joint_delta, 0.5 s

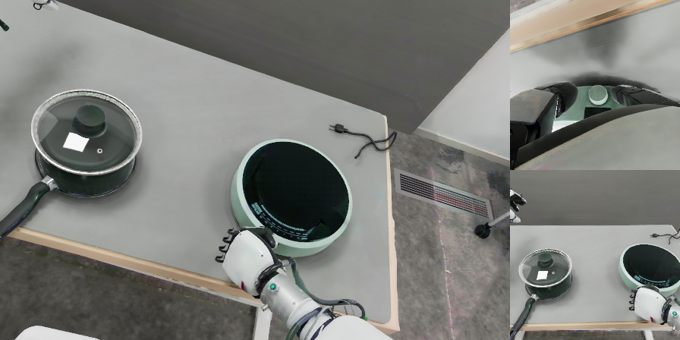R joints -56 -41 -91 127 -81 -3 47, 253 68 43, 62 -24 -75, 26 96 -9, 37, tips 4 42 158, 5 105 162, -11 70 90, -29 70 82, -48 72 76. Camera -113 212 801, 59 -7 -80, 29 -91 30

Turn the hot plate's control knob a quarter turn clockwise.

R548518477465550498469497t500500500i500500500
